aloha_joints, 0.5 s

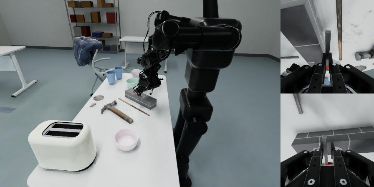R joints 100 -9 -43 93 -50 9 -15, 356 -67 89, 27 26 -92, -71 70 -1, 18. L joints -88 16 27 -91 -118 16 -20, 373 42 96, 31 -35 -89, 74 67 0, 8. Camera 283 904 572, 8 -87 -48, -100 -10 0
[-1.542, 0.283, 0.475, -1.591, -2.057, 0.287, -0.343, 0.09, 1.739, -0.165, -0.745, 1.629, -0.876, 0.160, -0.262, 0.21]

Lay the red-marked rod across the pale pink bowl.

[-1.516, 0.203, 0.402, -1.528, -2.248, 0.249, -0.539, 0.00, 1.686, -0.103, -0.614, 1.564, -0.689, 0.177, -0.457, 0.20]
